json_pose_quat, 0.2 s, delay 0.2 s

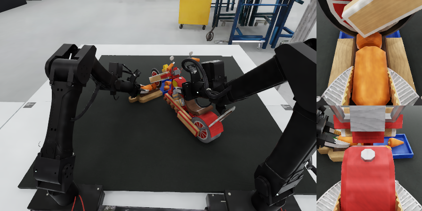R 403 -75 151, 74 51 -43, 56 -83 -3, 42. L 536 109 44, 51 -72 -47, -82 -58 0, 34. Camera -195 -3 566, 75 4 -66, 4 -100 -1
{"right": {"position": [0.403, -0.075, 0.151], "rotation": [0.167, -0.810, -0.240, -0.508], "gripper": 0.042}, "left": {"position": [0.536, 0.109, 0.044], "rotation": [0.234, 0.761, -0.396, 0.457], "gripper": 0.034}}

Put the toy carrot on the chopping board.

{"right": {"position": [0.397, -0.089, 0.125], "rotation": [0.212, -0.844, -0.215, -0.443], "gripper": 0.000}, "left": {"position": [0.536, 0.109, 0.043], "gripper": 0.049}}
